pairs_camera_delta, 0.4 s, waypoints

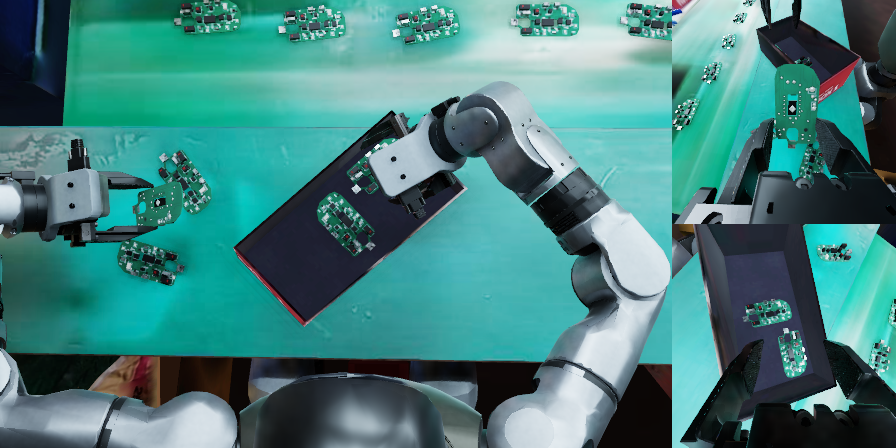R 54 -60 767, -57 24 78, -47 -88 -8, 65. L -211 -18 729, 79 -2 61, 11 99 -10, 43. Camera 849, -4 -8 -100

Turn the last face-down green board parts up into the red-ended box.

R: position x=+7 y=+8 z=-42 rotation rx=-13.6 ry=-22.4 rz=+10.3 grip=+1 | L: position x=+98 y=-8 z=-16 rotation rx=+2.3 ry=+21.3 rz=-0.8 grip=-11
